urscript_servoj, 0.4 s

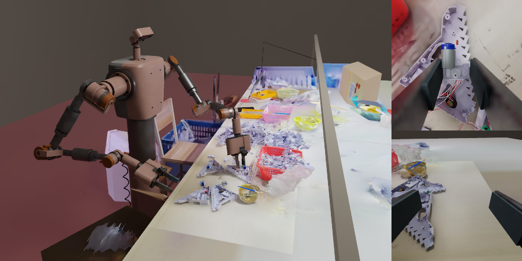R joints 60 -75 -80 -122 20 24 0, 370 -410 132, 94 0 -35, -1 -100 -1, 78. L joints -133 -107 143 -57 -22 83 -13, 589 18 68, 19 -16 -97, -65 -76 0, 30. Camera 942 -1679 895, -32 88 -34, 94 34 0
servoj([1.0480, -1.3005, -1.3888, -2.1210, 0.3408, 0.4156, -0.0046]) # right
rq_move(0) # right
servoj([-2.3238, -1.8629, 2.4928, -1.0028, -0.3811, 1.4470, -0.2325]) # left
rq_move(157) # left

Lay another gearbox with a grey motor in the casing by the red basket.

servoj([1.0511, -1.2953, -1.3872, -2.1173, 0.3447, 0.4167, -0.0031]) # right
servoj([-2.3187, -1.8691, 2.4950, -0.9692, -0.3786, 1.4133, -0.2251]) # left
rq_move(193) # left
